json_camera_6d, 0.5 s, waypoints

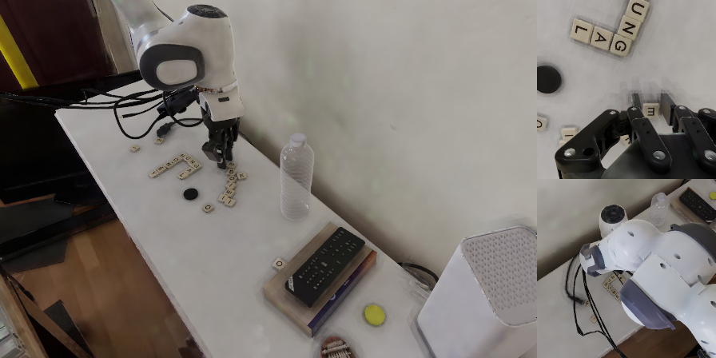R -105 -46 844, 1 72 69, 39 -64 66, 30. Camera 575, -3 -71 -70
{"arm": {"position": [-0.105, -0.046, 0.844], "rotation": [-0.920, -0.267, 0.286, 0.391, -0.640, 0.661], "gripper": 0.030}}

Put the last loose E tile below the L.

{"arm": {"position": [-0.098, -0.044, 0.846], "rotation": [-0.920, -0.264, 0.290, 0.392, -0.652, 0.649], "gripper": 0.029}}
